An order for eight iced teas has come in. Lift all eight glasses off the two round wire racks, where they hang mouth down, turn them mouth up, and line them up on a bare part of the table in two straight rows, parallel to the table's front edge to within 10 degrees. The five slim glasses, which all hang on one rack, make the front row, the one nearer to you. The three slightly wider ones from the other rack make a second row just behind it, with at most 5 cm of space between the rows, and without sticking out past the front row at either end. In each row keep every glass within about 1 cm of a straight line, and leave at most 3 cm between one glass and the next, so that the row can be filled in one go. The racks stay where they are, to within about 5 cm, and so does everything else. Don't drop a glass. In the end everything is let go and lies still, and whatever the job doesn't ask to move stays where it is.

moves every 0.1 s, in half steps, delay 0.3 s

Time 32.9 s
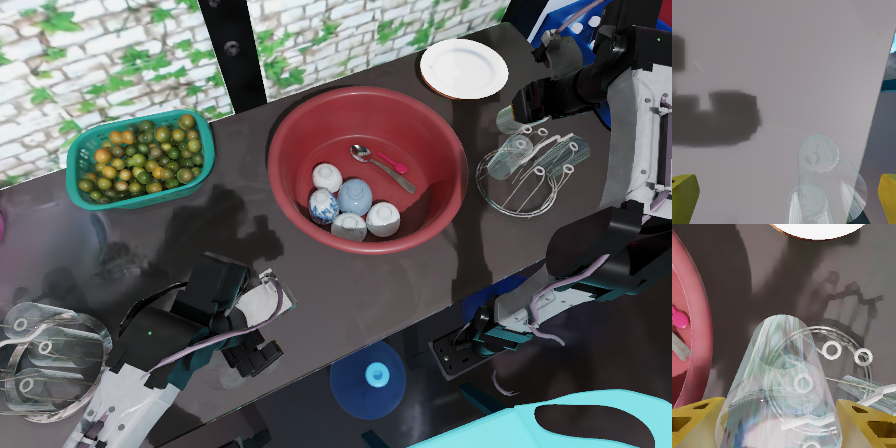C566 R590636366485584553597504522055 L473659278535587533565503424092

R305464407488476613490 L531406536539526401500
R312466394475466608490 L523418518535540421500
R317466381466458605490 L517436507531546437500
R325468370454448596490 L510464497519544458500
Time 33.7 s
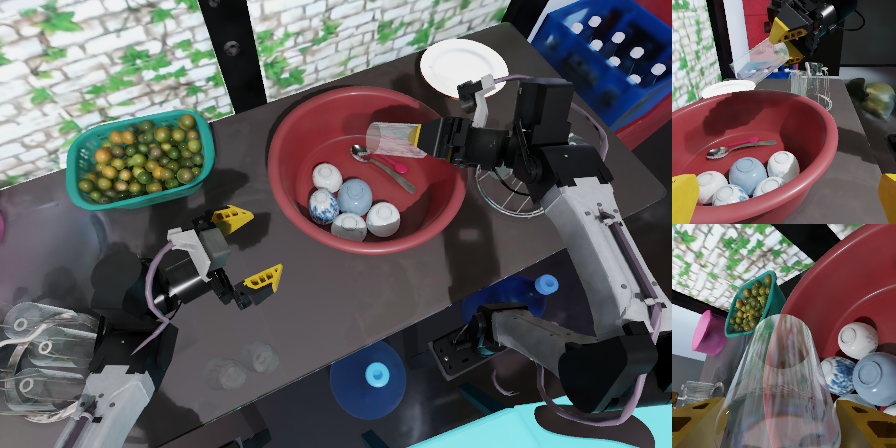C566 R532630341412532534545581538055 L478631299587503550550501413092

R394516358418420524490 L491498495
R412520380428434508490 L492500499
R424520397441446498490 L491500501
R433510424459468495490 L493500502
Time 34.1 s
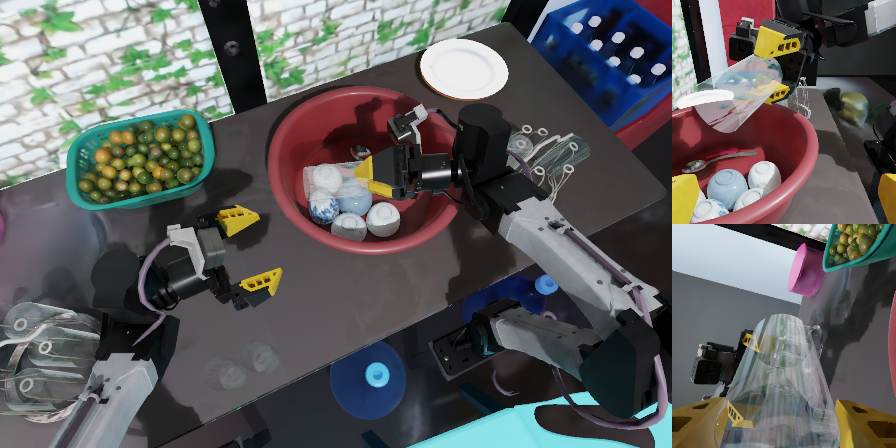C566 R508629320401509489506597523055 L479630298590501544544498410092

R436500445474482494490 L496498500
R451496470486496497490 L501498498
R462492492494504500490 L505500498
R478484506501508503490 L505500498
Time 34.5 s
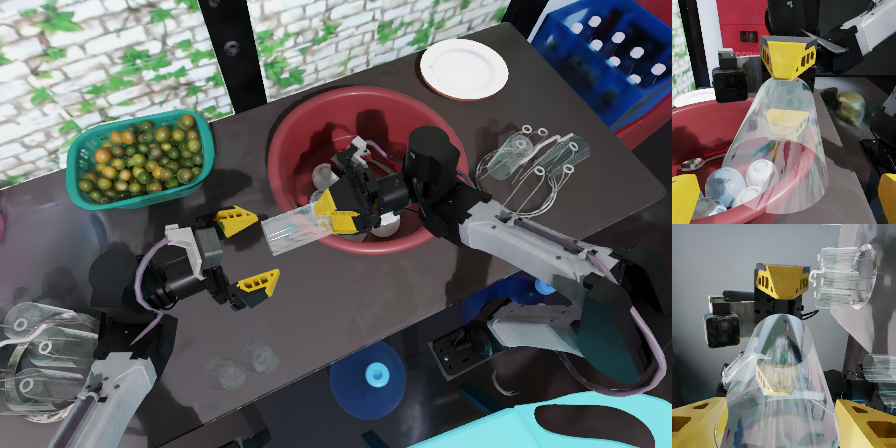C566 R495631304407504462504600502055 L478631297590501543543497410092

R488484508503506503490 L505502498
R494480510504504506490 L505502498
R495480507504502506490 L505502498
R495480507504502506490 L505502498
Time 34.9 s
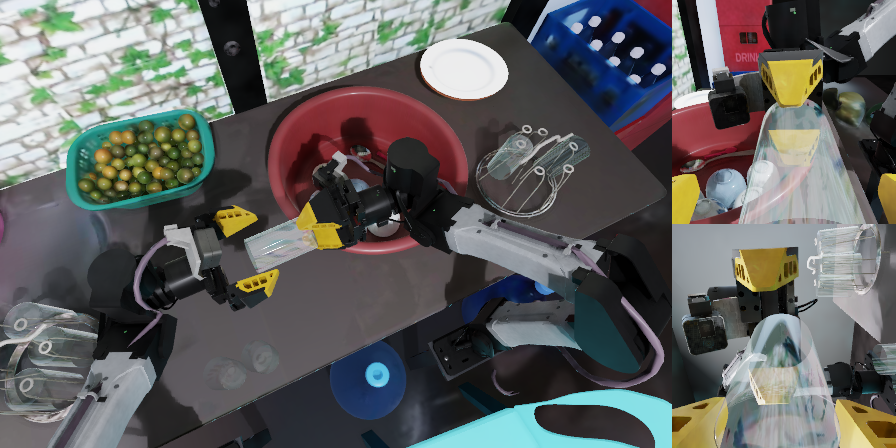C566 R491633302407505463506600498055 L478631297590501543543498410092

R496480505504502506490 L505502498
R496482505505502504490
R499486504
R499492502
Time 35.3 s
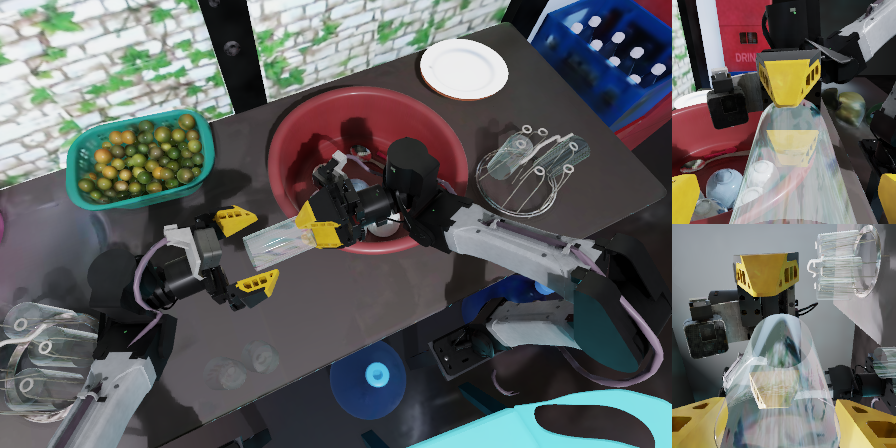C566 R490632303407504463505600498055 L478631297590501543543498410092

hold
hold
hold
hold
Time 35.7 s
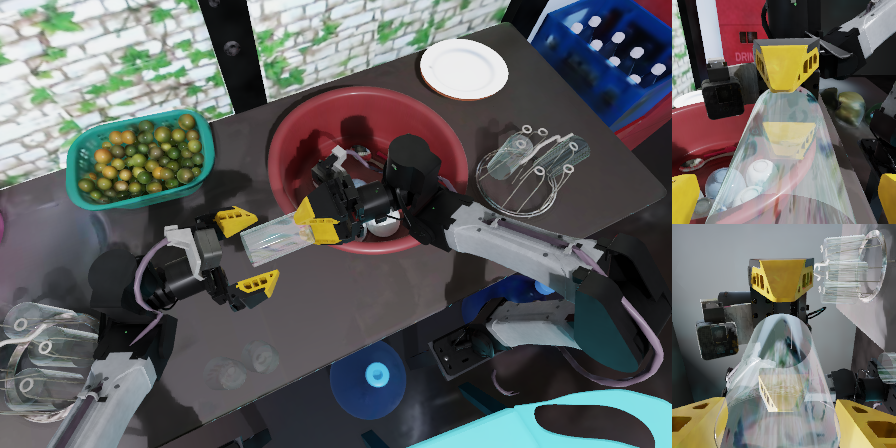C566 R490631303407503464504600499055 L478631297590501543543497410092

hold
hold
hold
hold
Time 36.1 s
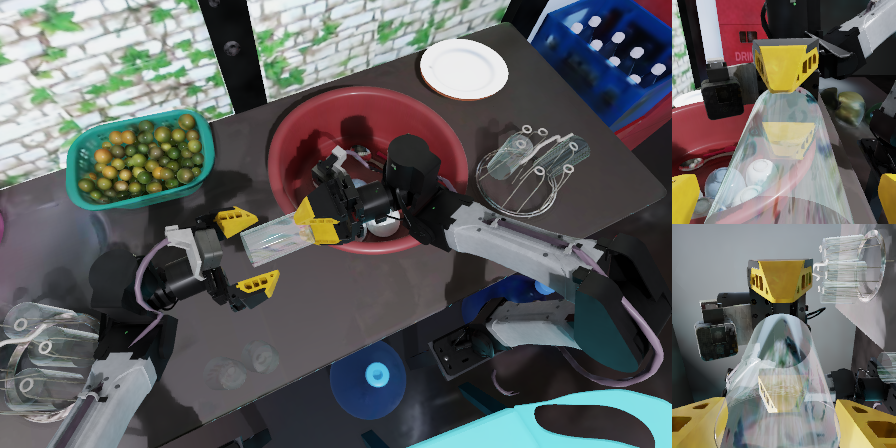C566 R490631303407504464504600499055 L478631297590501543543497410092

L500498500500502500460
L500498500500502500460
L500498500500502500473
L501498498500502500491
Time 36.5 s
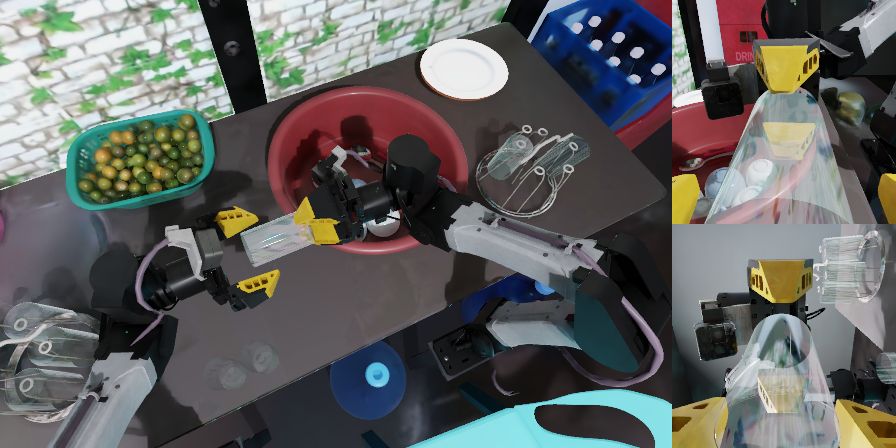C566 R490631303407504464504600500055 L478631297590501543543497410073

L501498498500502500491
L501498498500502500491
R500498500500500500525
R500498500500500500525
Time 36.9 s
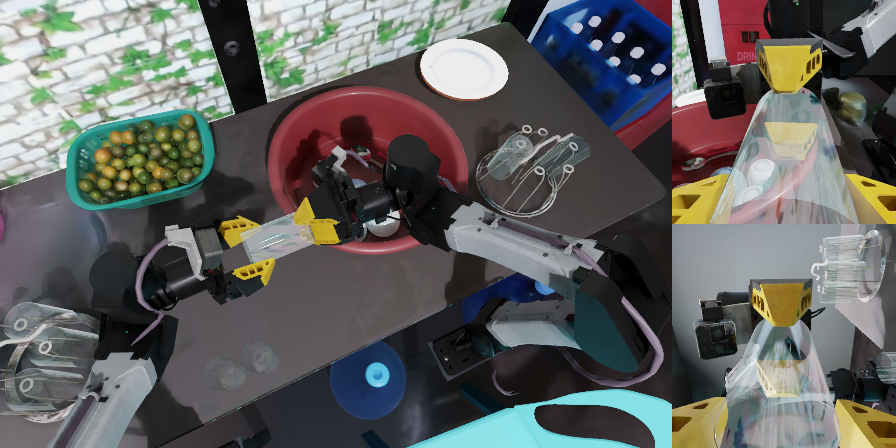C566 R490631303407504464504600500055 L478631298590501544544497410055

R501500498500500500516
R503508499
R503508499
R503508499
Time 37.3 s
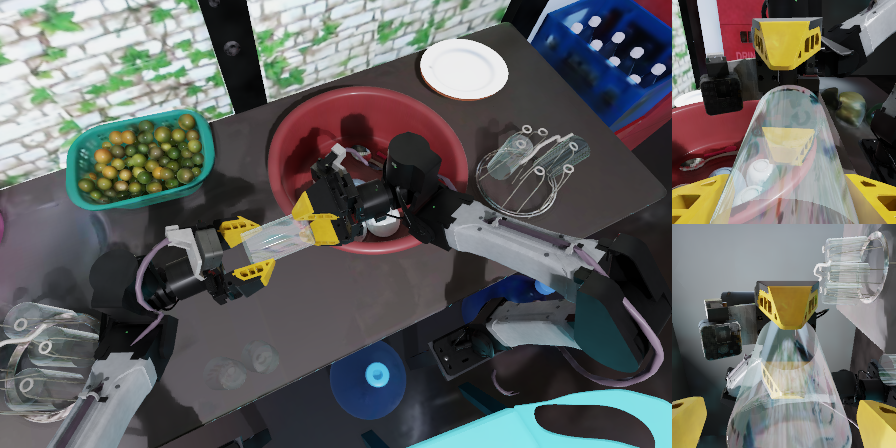C566 R490630303407503464503600501078 L478631297590501543543497410055

R522508504
R541508512 L499496502
R566510528503508499500 L503490497499498502490
R582514538505512498500 L508484495497496503490
R590508556521528495500 L518486492487490510490
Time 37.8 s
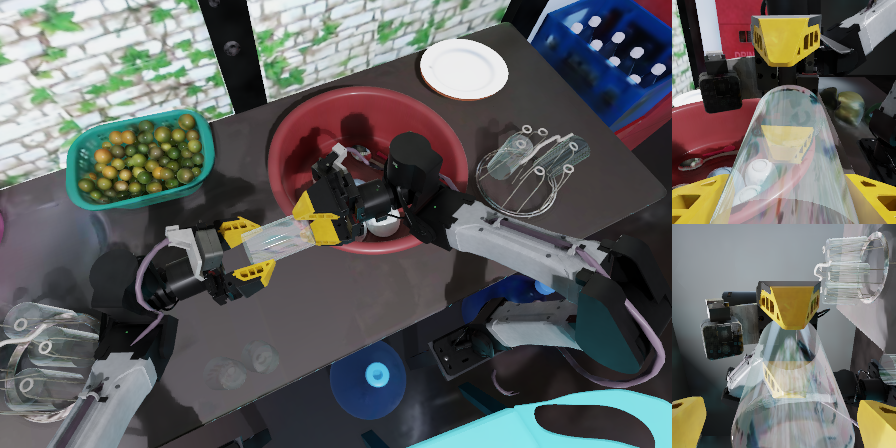C566 R492628305406503466503600501078 L478631297590501543543497410055

R589500569537542493500 L525480491483484517490
R603500589559554482500 L529490486476478534490
R613498611574562471500 L530502484474478550490
R626502629583560453488 L529524481474484572490
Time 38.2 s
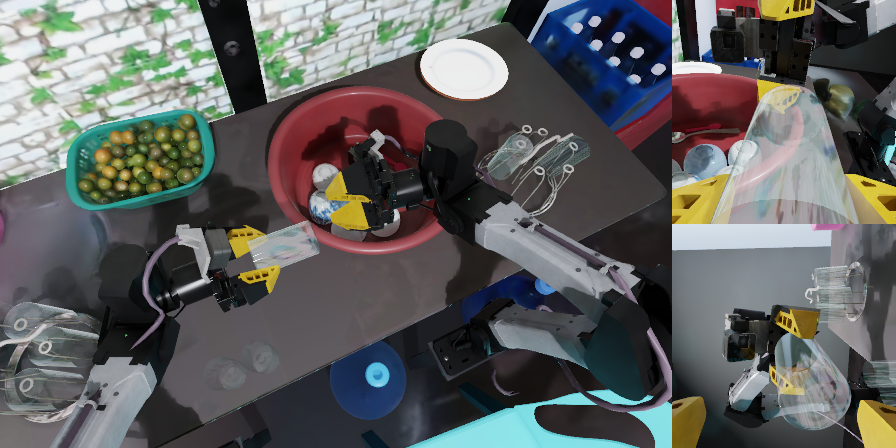C566 R506630314402509481509600502078 L481637294589514543545478413055

R634510634583554440488 L524540483475492585490
R645520630577542423494 L514550480481506598490
R653530626567534410500 L507564477479518608490
R662540619554522401500 L495568468484532614490
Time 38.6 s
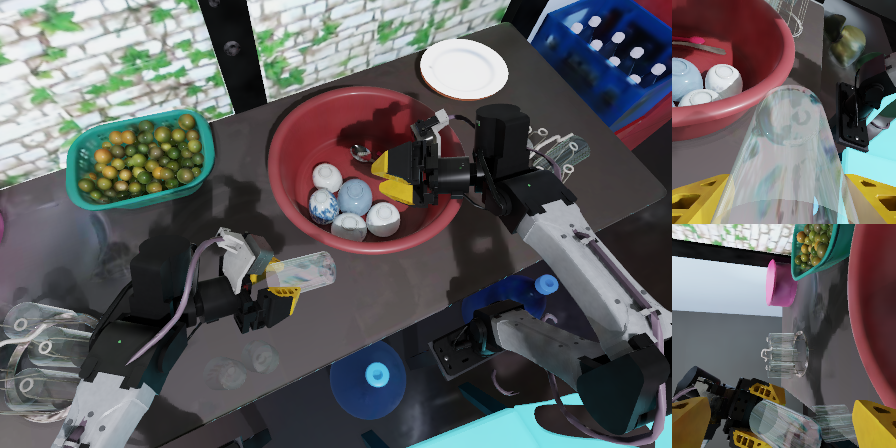C566 R527631331407531521535592519067 L489643285577555534557467425055

R672542610544514393500 L489564468488544613490
R679546598527500388500 L478578474494544598490
R684550589512492387500 L469592481496542582490
R688552580496480389500 L462600492502528555490
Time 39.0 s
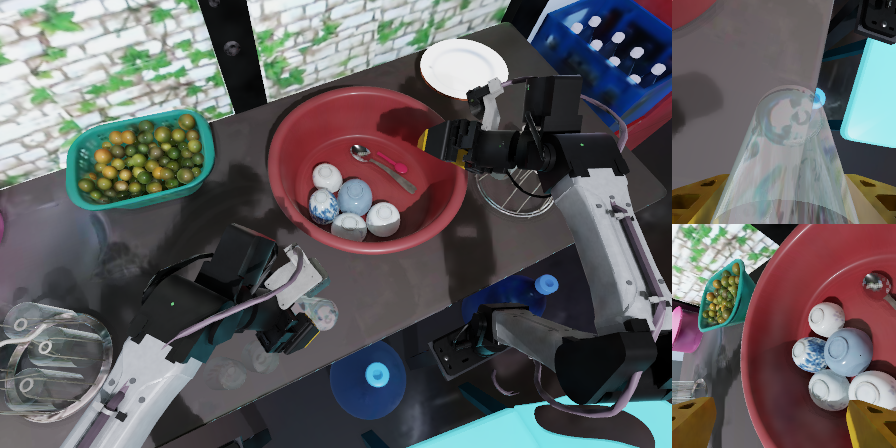C566 R552635348435560547575560528067 L491654272535594504557482420055

R692556569482472392500 L461600495506518534490
R678552555472466406500 L463584496505510521490
R663548544466462416500 L469558492503506514490
R624548529466466439500 L482528497503504508490
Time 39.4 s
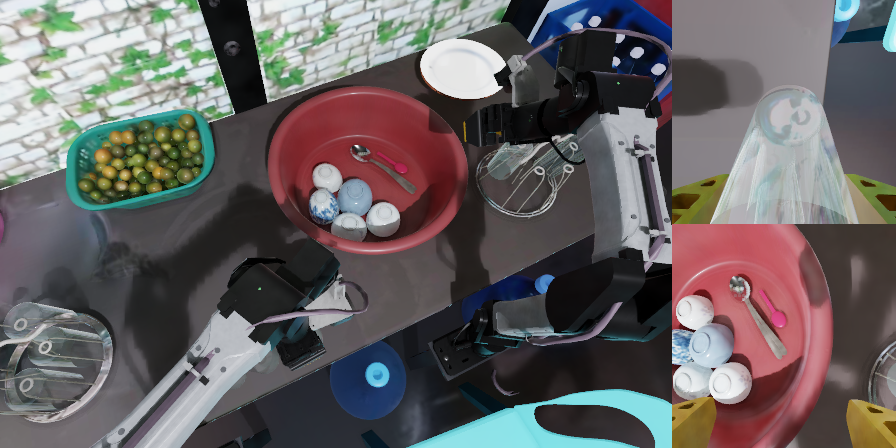C566 R579641360473586543594513532067 L489670269505600499545497411055

R593548521467472457500 L487510499502504505490
R554554510470482478500 L489502500503504503490
R529556509474490490500 L489502500
R512546507482496497500 L489508500502502505490
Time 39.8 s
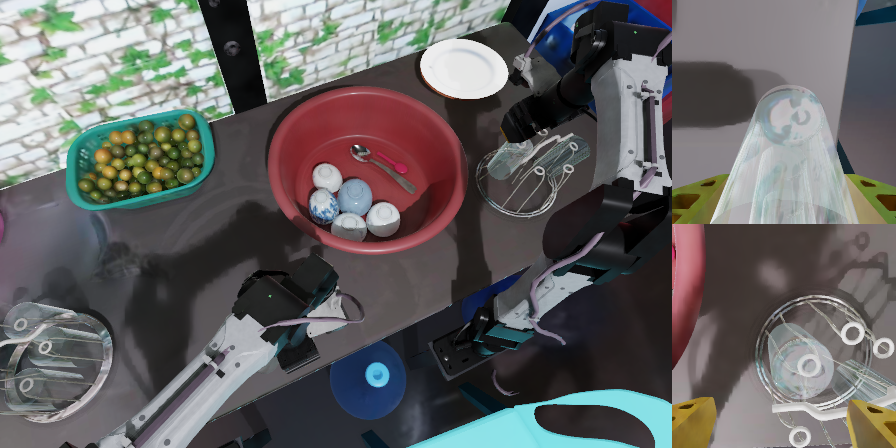C566 R600647364500597525587488547067 L487677268501600498544498410055

R505534508487498499500 L489512500500500506490
R502524507494500500500 L489510500
R502520507 L491508501
R502522505495500502500 L491508501
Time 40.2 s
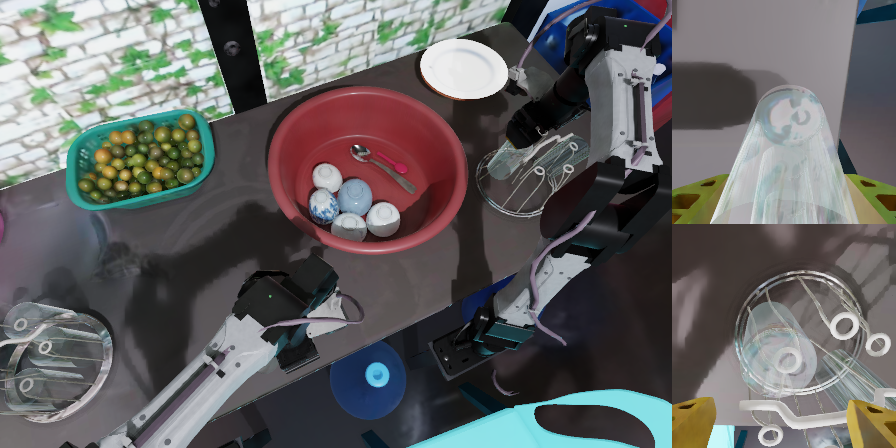C566 R603652365503599516584489552067 L486677268500600499543499410055

R502522507495500502500 L491508501
R502522507495500502500 L494508500
R502520507495502502500 L494508500
R502520507495502502500 L494508500
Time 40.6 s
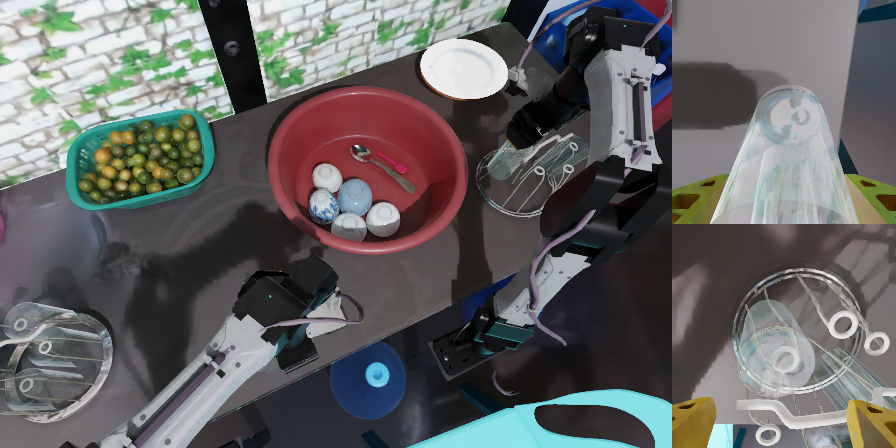C566 R603652365504599516584488553067 L486677268500600499543499410055

R500514504 L494508500
R500506504 L496508499
L498506499
L500504500
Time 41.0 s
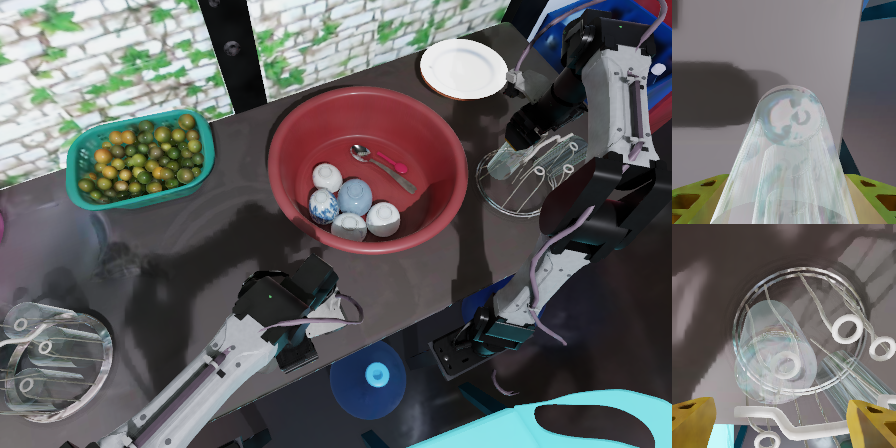C566 R603655365503599513584490553067 L486677268499600499543499410055

hold
hold
hold
hold
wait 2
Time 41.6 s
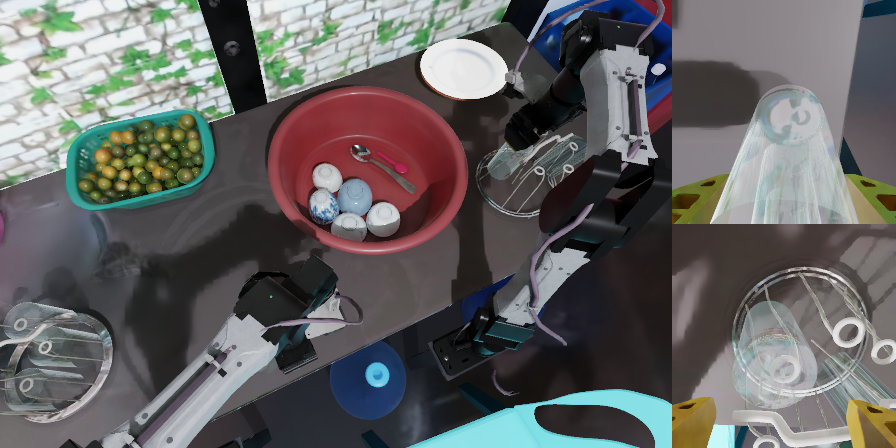C566 R603655366503599513584490553067 L485678268498600498543499410055

hold
R498512499496500500500 L500508500
R497522501490502503500 L500514500
R496542500483502504500 L499528497499500504490
R493554497478500506500 L498536495
R492552493479500505500 L497534497
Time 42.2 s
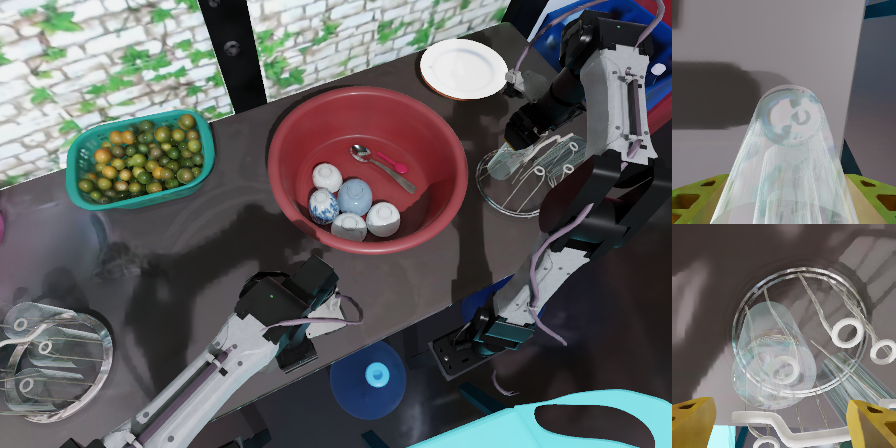C566 R603656366503599512585491552067 L486679269499600499543500410055

R490540492481498503500 L495526496496500505490
R493520491489498502500 L497514497
R495510492493498502500 L499508497
R497502492 L499504497
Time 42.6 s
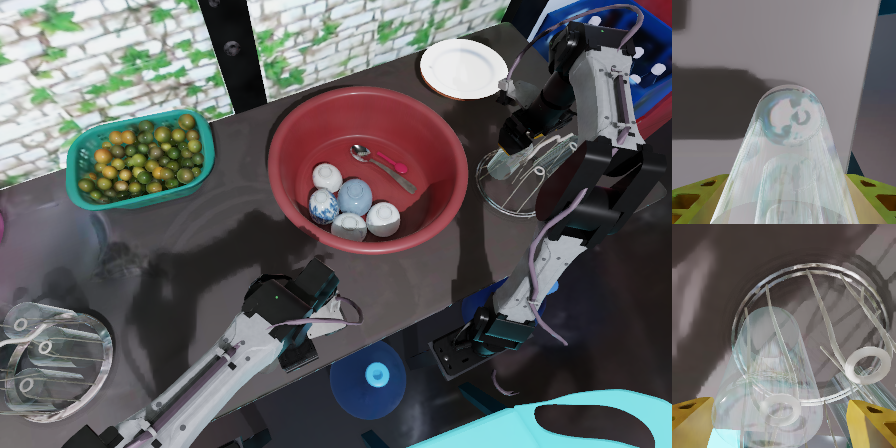C566 R603665367501600503585498552067 L485684269497600498543499410055

R497500492 L499504497
R497500492 L499504497
R497500492 L499504497
R497500492 L499504497
R497500492 L499504497
R498500495 L499504497
R497500497 L499504497
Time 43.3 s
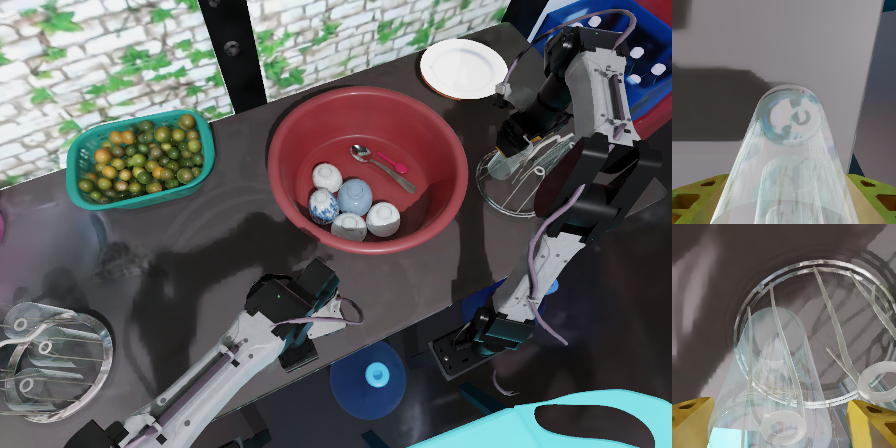C566 R603666367500600501585499552067 L485685269497600498543499410055

L499504497
L499504497
L499504497
L499504497
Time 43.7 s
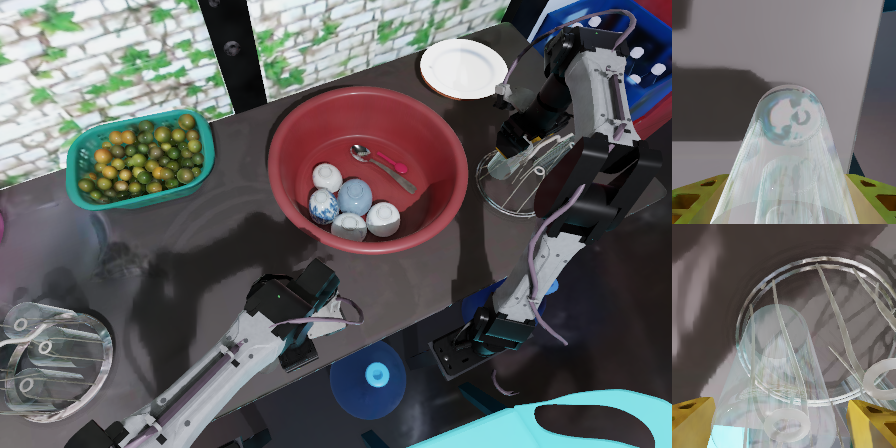C566 R603666366500600500585500552067 L485685269496600498542500409055

L499504497
L499502497
L499502497
R501500498498500499480 L499502497500500500514
R500500500500500500480 L499502497500500500513
R500500500500500500489 L500498500500500500510
R499500502500500500492 L504488506
R499500502500500500492 L506488507
R499500502500500500492 L506488507
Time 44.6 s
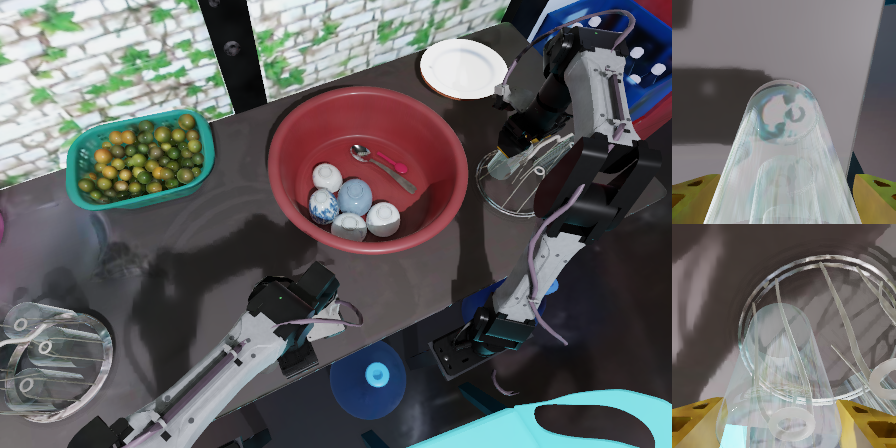C566 R603666366500600499585500552055 L484687267495600496542499409067

R501498503 L507480509504500495500
R501494503 L508474512506500496500
R500468504504500500490 L510442513509500493500
R500442506510500497490 L510414513510500491500
R497394501526500495490 L508400512510500491500
R496360494538500491490 L508398512513500490500
R497350469547502490490 L507426509510500491500
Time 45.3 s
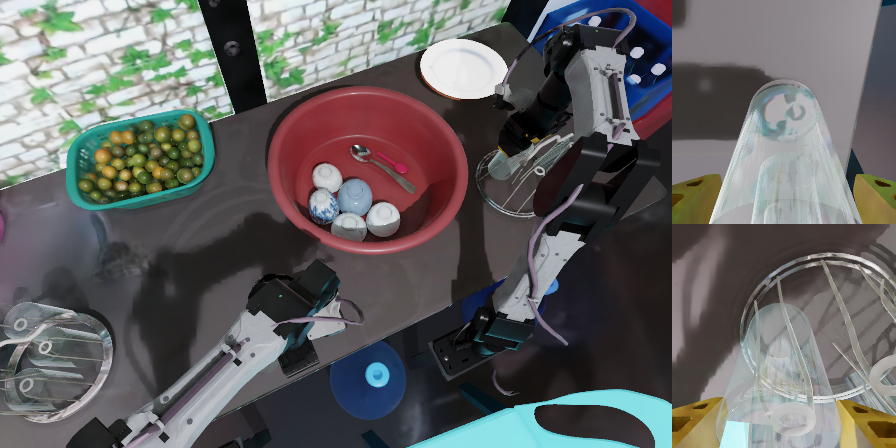C566 R602663366500600499585501553055 L485682268495600496543498410067

R496340449554502489490 L506454507509500493500
R480368441551502496490 L500470511508492486526
R467410448542500503490 L497472514509484476526
R429456462535494525490 L500450532518472447513
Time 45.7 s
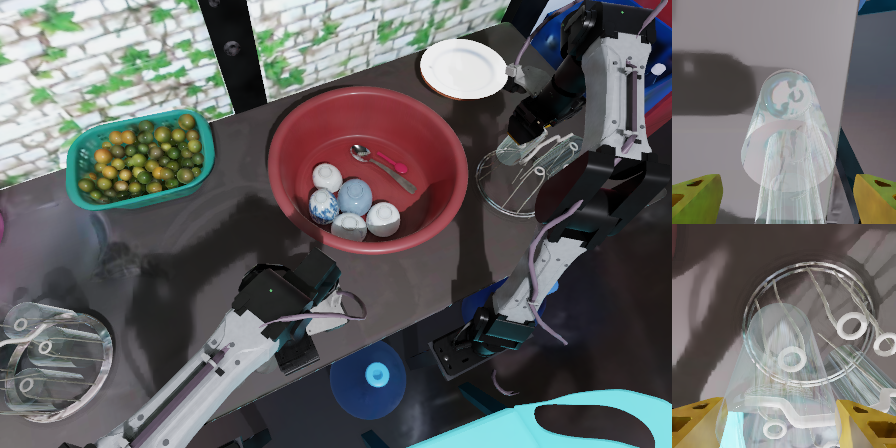C566 R601645363504599516585489552055 L486672269497600498543500409067

R393476471535490544490 L500434545525458424500
R347476462538482567490 L499412553530456400500
R321466452542476581490 L503398553532462386500
R304460436535468593490 L501392546534478385500
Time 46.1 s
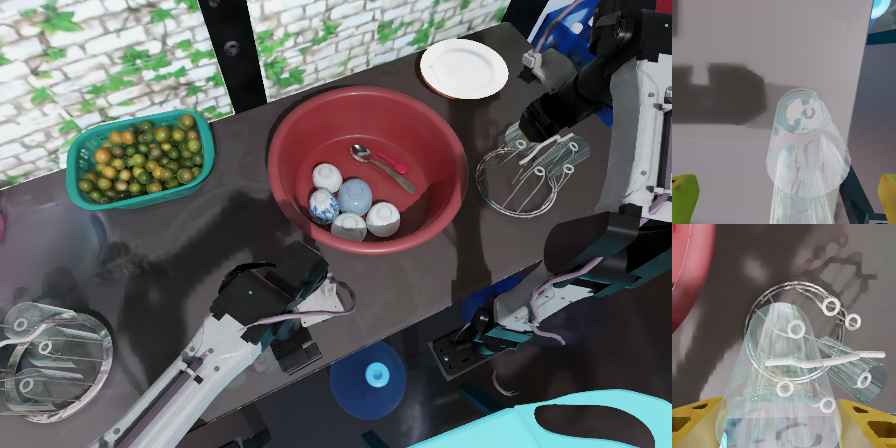C566 R594635357499593536584481551055 L485667276516598512553502415092

R297458427526460598490 L501392535536494385500
R297462416513452599490 L496396520540512398500
R300464407502444600490 L491402507541524406500
R309466391493436596490 L489420496537536427500
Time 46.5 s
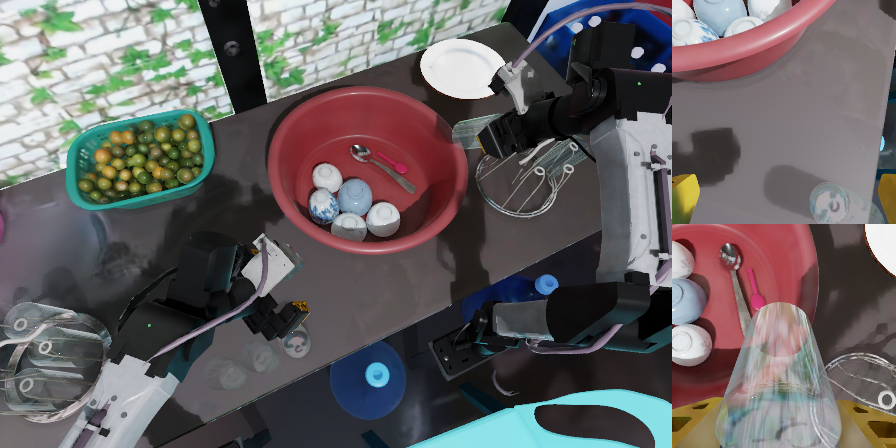C566 R568633350461577551579499562055 L483650292560563549567494426092

R316466377483430592490 L485444488531542443500
R328472364472422583490 L490472481519540462500
R342480355463414573490 L491500479504534478500
R364490353457412561490 L494512478494526487500
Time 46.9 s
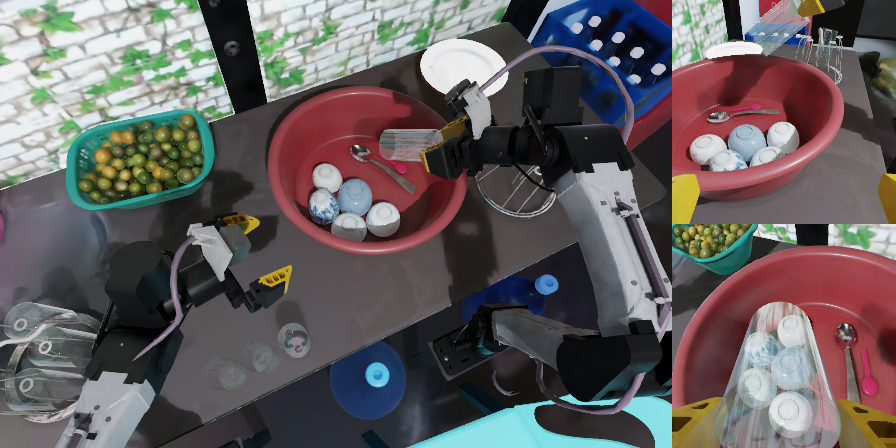C566 R537632340420548535550523583055 L479631300582511556556500417092

R383498355453410548490 L494508483494516493500
R404508372454422529490 L494514487491510496500
R422514386456434515490 L493514491492506499500
R434508410464456505490 L491514495494504500500
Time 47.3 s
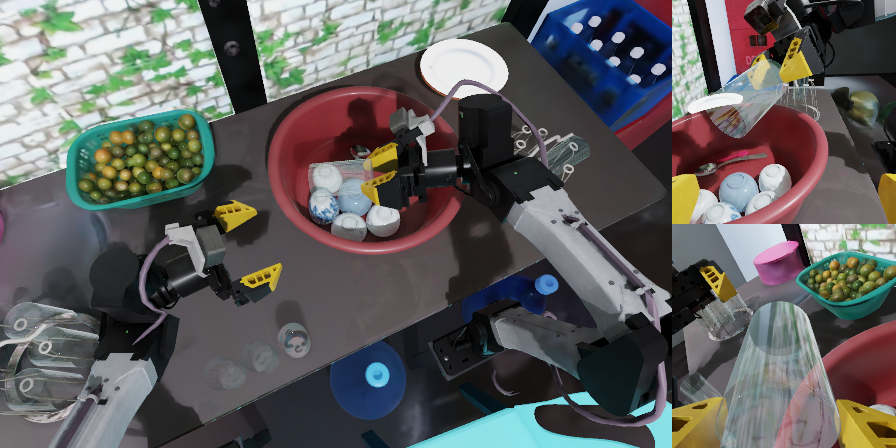C566 R510630321402517491498536593055 L479629299589500545545501411093

R440506429471474497490 L491514496494502498500
R454504452477488493490 L494514498494502498500
R463500473487498495490 L496510499
R481494495492504499490 L501502498
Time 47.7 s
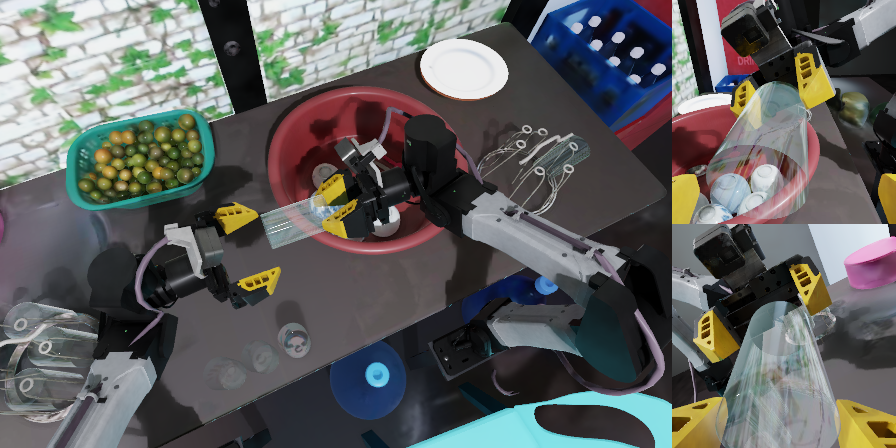C566 R495631306408506461468546583055 L478630298590500543543500410093

R490490503 L503498497
R499488504 L505498498
R501492503 L505498498
R502490501 L505496498
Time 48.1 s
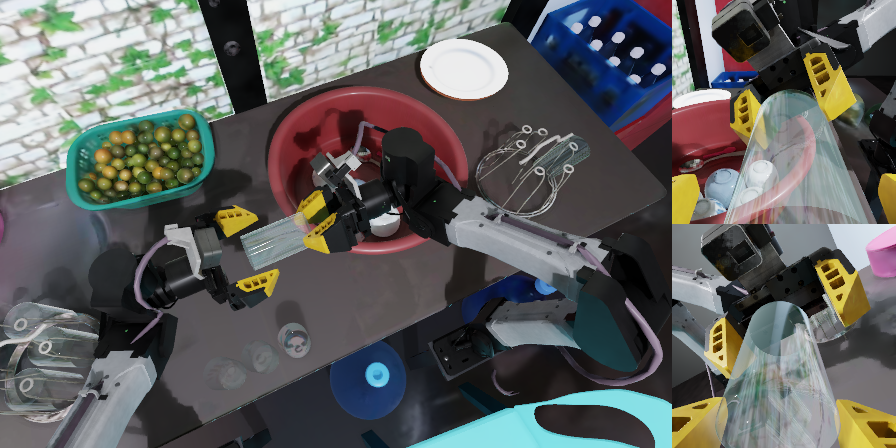C566 R491631302409506459468551580055 L478631298590501543543497410093

R502490501 L505496498
R502490501 L505496498
R503492499 L503496499
R503494499 L503494499
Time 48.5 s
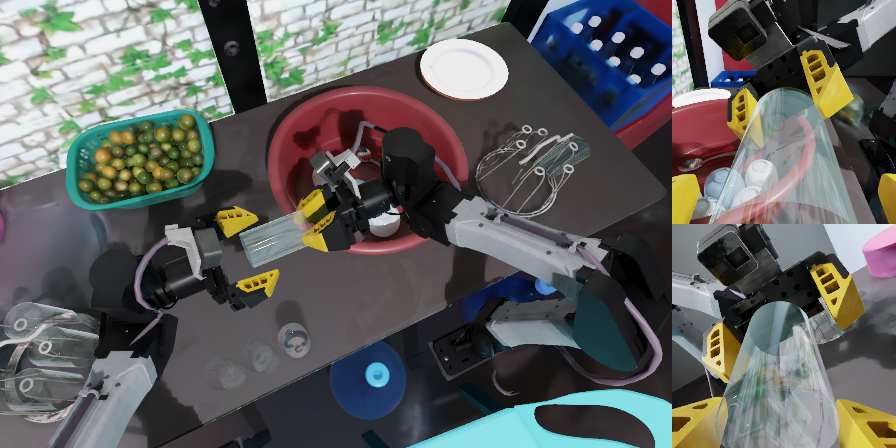C566 R490631303409506460469552580055 L478631297590501543543497410093

R503494499 L503494499
R503496499 L503496499
R503496499 L503496499
R503496499 L501496498
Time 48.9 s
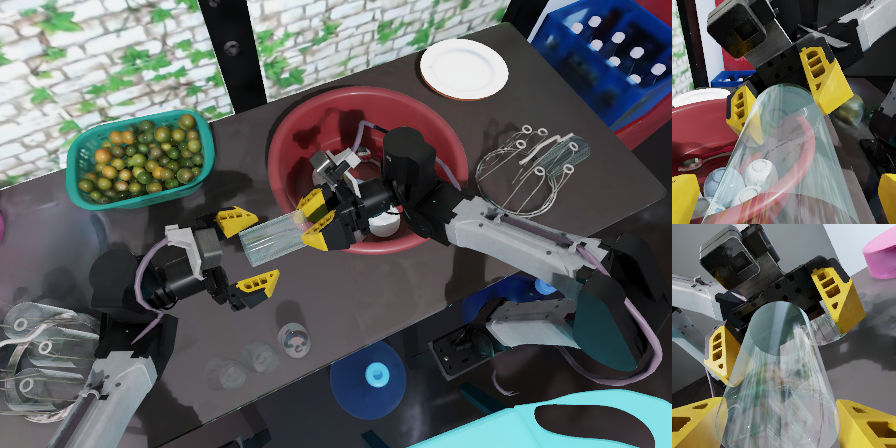C566 R490631303409506460469552579055 L478631297590501543543497410093

R503496499 L501496498
R503496499 L501496498
hold
hold
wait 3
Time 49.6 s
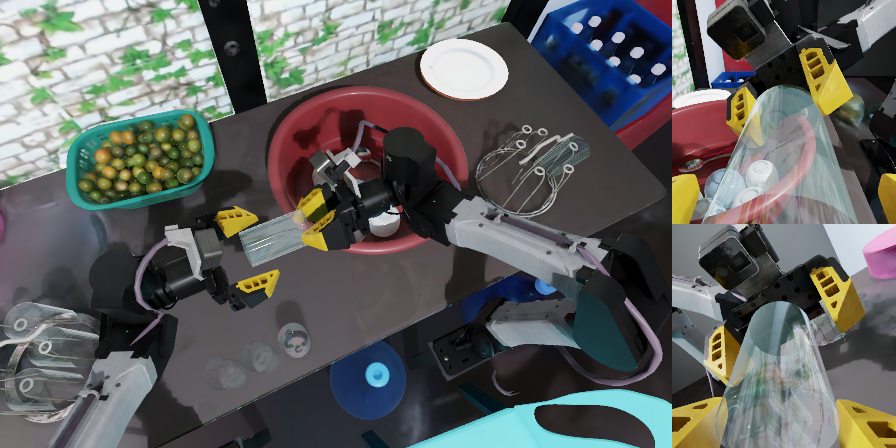C566 R490631303409506460469552579055 L478631297590501543543498410093

hold
hold
L500500500499502502460
L500502500499500502460
L500498500502500501472
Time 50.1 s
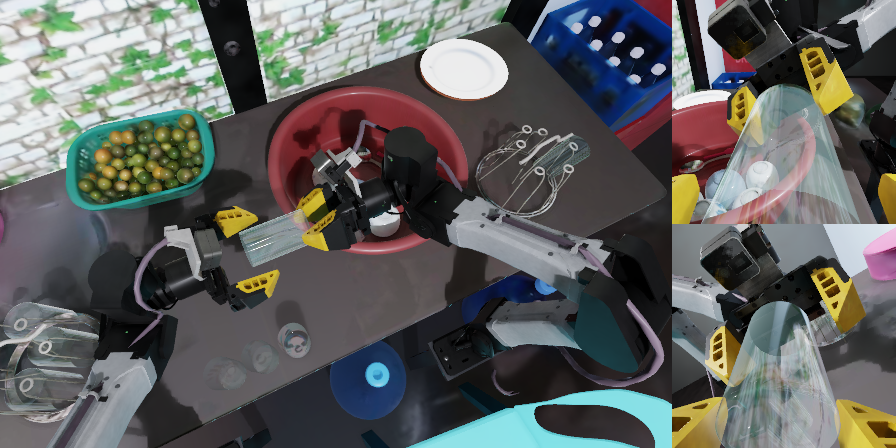C566 R491630302408506460469552580055 L478631297590500543543498410093

L502496501504502501491
L503496499504502501491
L501496498504502501491
R498502499500500500524 L500496500
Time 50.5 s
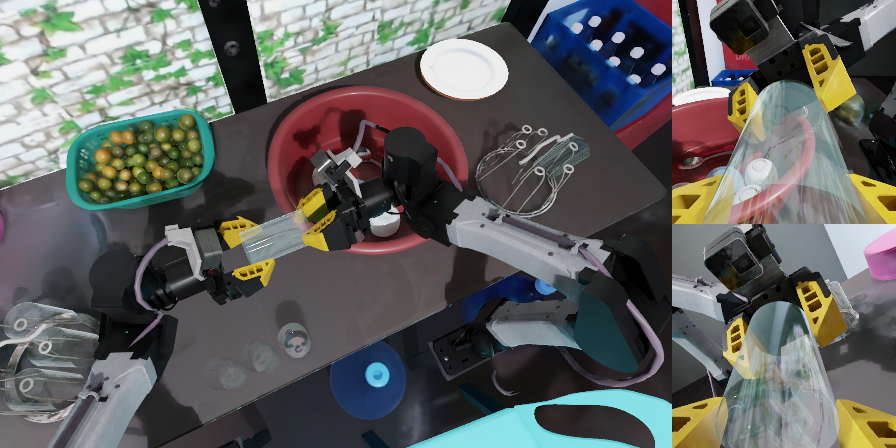C566 R491630302409506460468552579055 L478631297590501543543496410055

R500502500502500501524 L500496500
R499504502501500498516 L500496500
R499506502 L500496500
R497508501 L500496500
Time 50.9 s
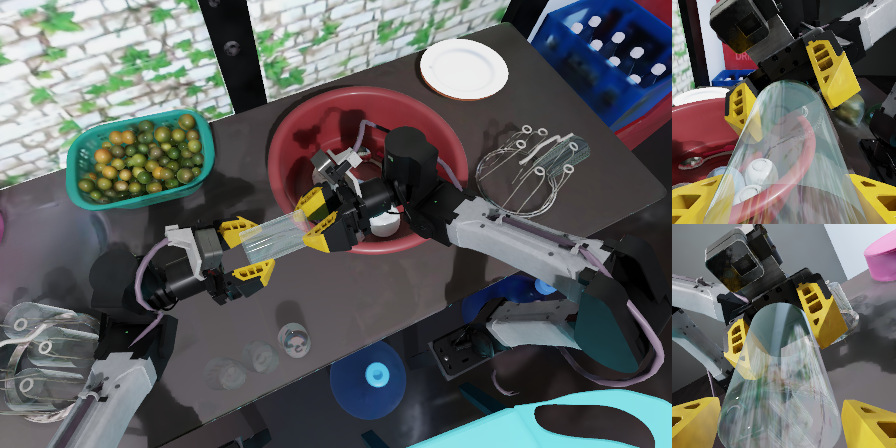C566 R491629302409505460468551580077 L478631297590501543543497410055

R497502503 L500494500
R515496510502500501500 L500496500
R535492516504502501500 L500496500
R563488531506506502500 L507486498498500499490
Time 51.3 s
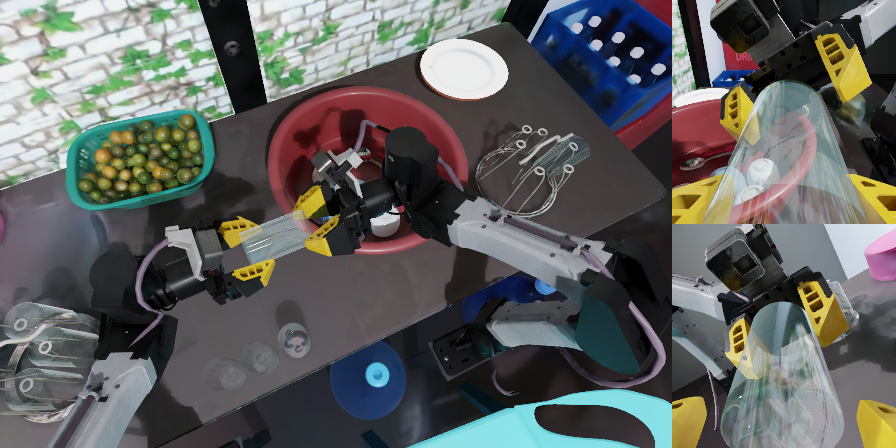C566 R491630302409506460468551580078 L478632297590501543543498410055

R582484536506510502500 L514476497497498501490
R593482549511522500500 L529482498484492507490
R595480559514532497500 L538484502476484512490
R610478575520546493500 L550506504467480530490
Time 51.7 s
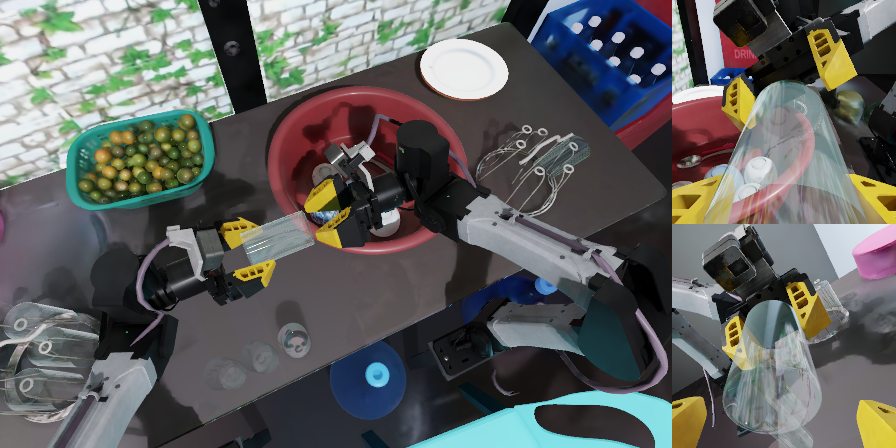C566 R499630308406508466475553581078 L479633297591504542542493409055

R622476588526554489500 L555528507460478547490
R633484599527556480495 L558540501466482566490
R636496607527556474495 L553548501471490579490
R645504608529554469500 L546564497476500594490
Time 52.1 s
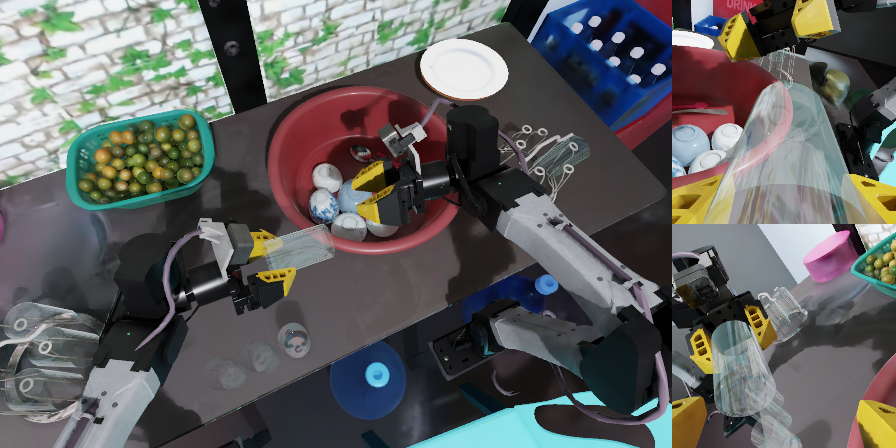C566 R518629320402516492502557582078 L489638293587530539547469418055

R652512606525552465500 L540578492477510603490
R659518599518550460500 L530578484485524610490
R666520593515546456500 L524574483491534612490
R671524584507544455500 L509584488497538600490
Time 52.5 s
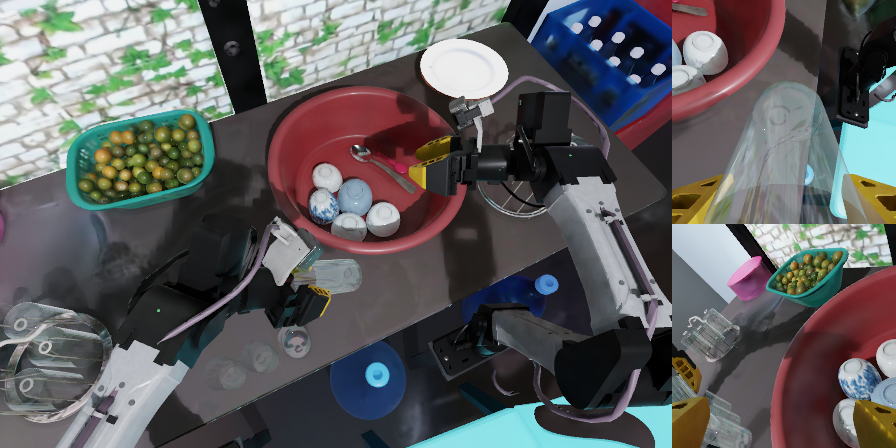C566 R543630336408531526539552576074 L500647284563575520558471423055

R676528577499542454500 L498598495501538586490
R678534567490540455500 L477614499502526561490
R680538562484538457500 L467622502502516544490
R682542552479536460500 L463602501500506528490
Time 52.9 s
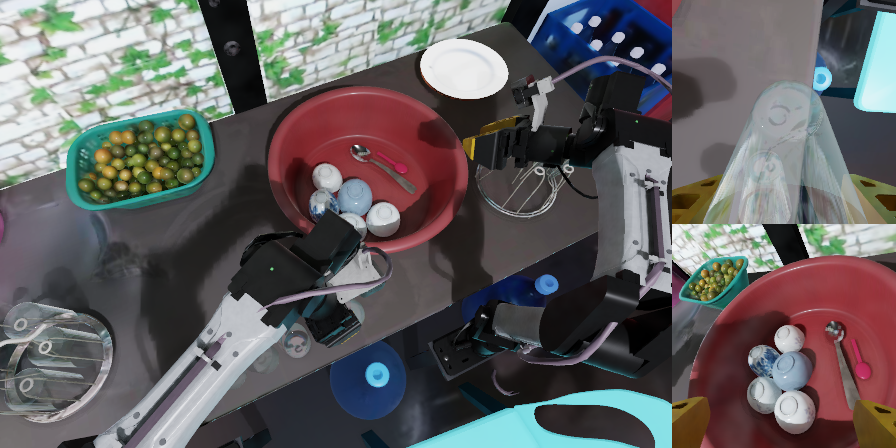C566 R571632350428548550569539561074 L506659276518598500548491413055

R684546546474534462500 L464584494496502522490
R681548536468532466500 L475554497497502514490
R681552530465530469500 L482538497498502512490
R667552522465526474500 L484528498498500510490
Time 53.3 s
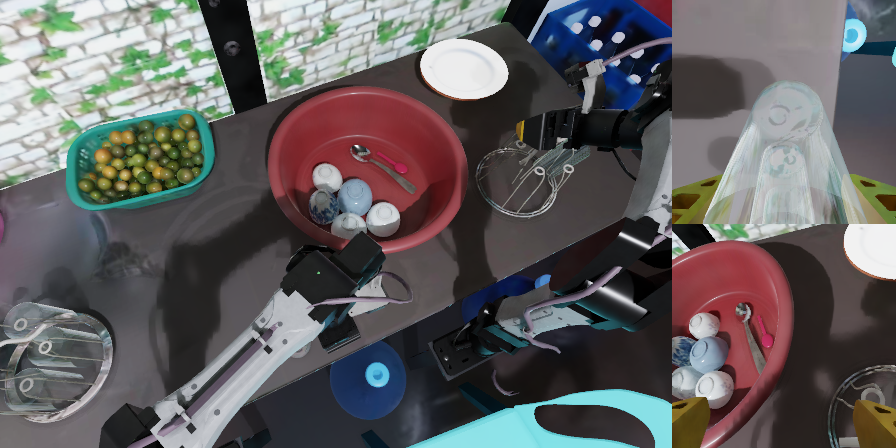C566 R600637360452566558587528540074 L503673276504600501543499410055

R652550517466522478500 L486526499498500510490
R612550509470516484500 L484524498496500509490
R583550507476512491500 L486524499496500509490
R540556503479506498500 L488522498497500507490
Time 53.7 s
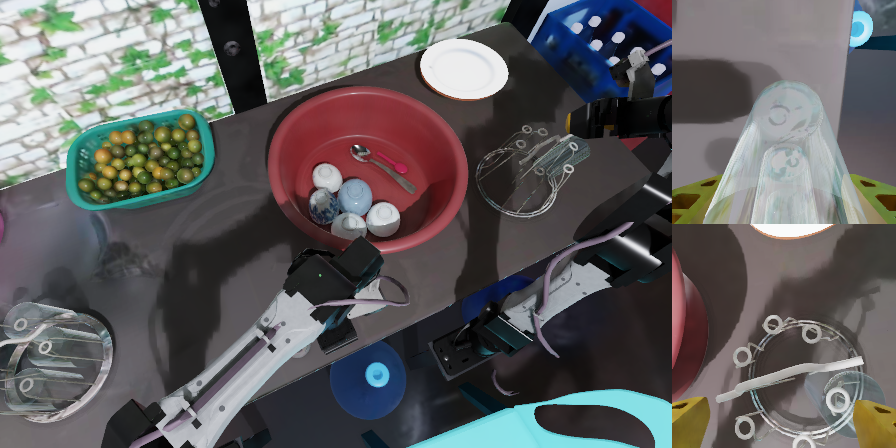C566 R627643364471581550595521522074 L503674276503600501542499409055

R513562501481502505500 L492518499498500506490
R499552502485500505500 L493516502
R495546502489500506500 L497512503497498503490
R495540502491500507500 L497506503
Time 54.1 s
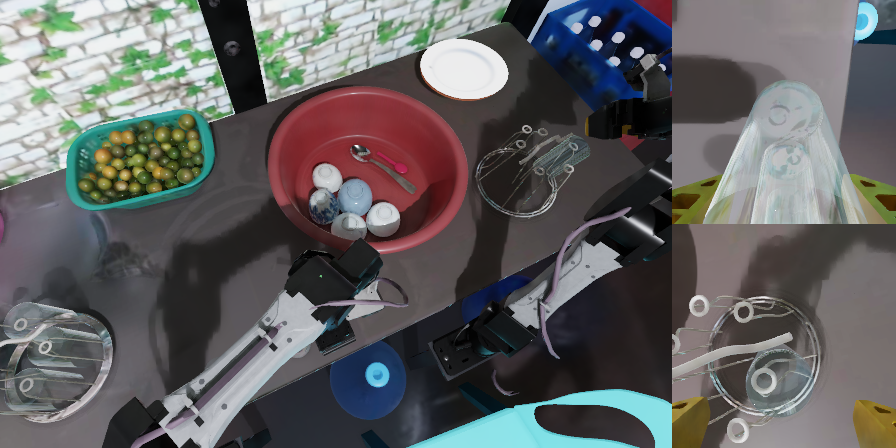C566 R636649365477587543597518516074 L501677275500600500542500409055

R494532504493500508500
R494528504493500508500
R494526504493500506500 L500494500
R494526504493500506500 L500494500
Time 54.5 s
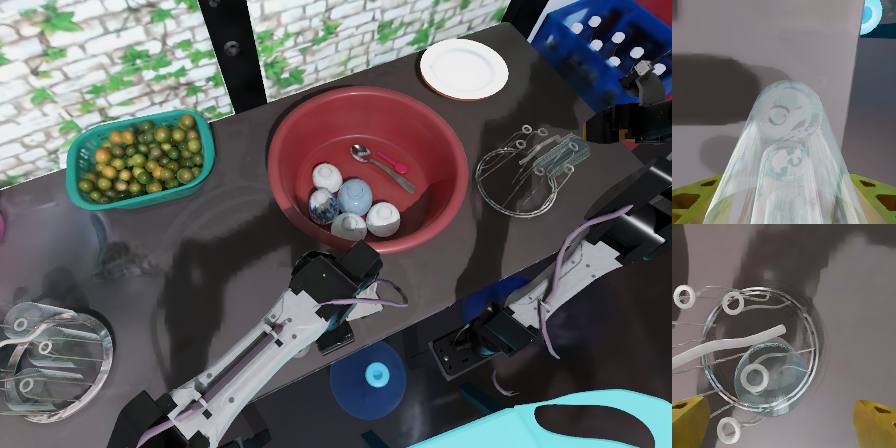C566 R637651364477588541597519515074 L501679275499600499542499409055

R494526504495500509500 L500494500
R494526504495500507500 L501494503
R495520502495502507500 L501494503
R497508503 L503494503
L503494503
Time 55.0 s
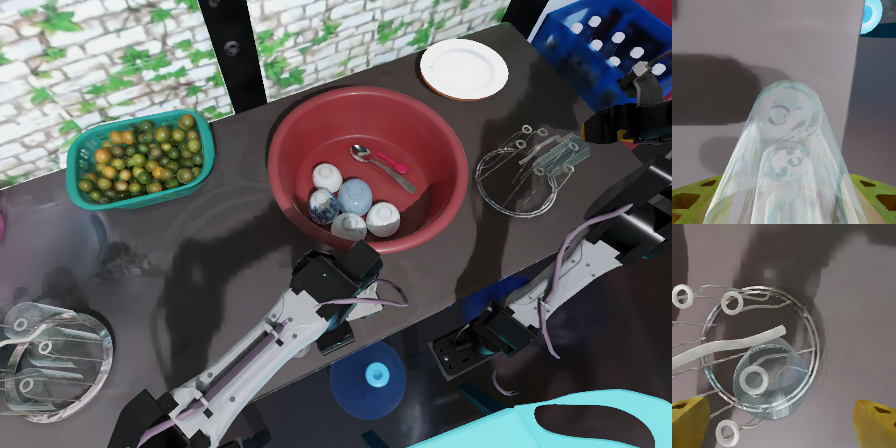C566 R636653364475589539597520515074 L501679275498600498542499409055

L503494503
R499496502 L502496505
R499496502 L503496503
R499496502
